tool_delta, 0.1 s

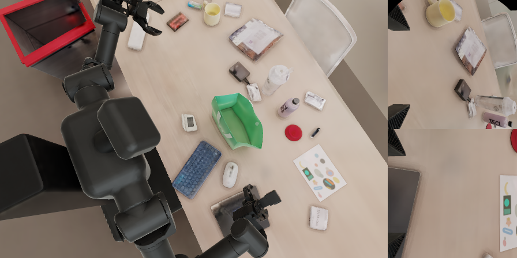R 300 1139 -33, 42 88 23, 49 -1 -87, 107. L -139 997 790, 81 58 -3, -7 3 -100, 108. Camera 1215, 0 97 25, 100 0 0

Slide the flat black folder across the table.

R507531514492497517501
